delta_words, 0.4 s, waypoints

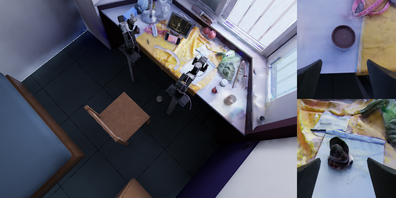R 495 1532 818, 56 23 79, 81 1 -58, 86. L -152 1573 1208, 57 64 52, 69 -4 -72, 81. Camera 1650, 0 96 29, 100 0 0

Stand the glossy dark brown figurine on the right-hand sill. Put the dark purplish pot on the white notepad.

R left 4 up 1 away 22 tipaway 2 ccw 2 tipright 2 open 1 L left 1 down 11 near 2 tipaway 3 cw 1 tipright 2 close 1
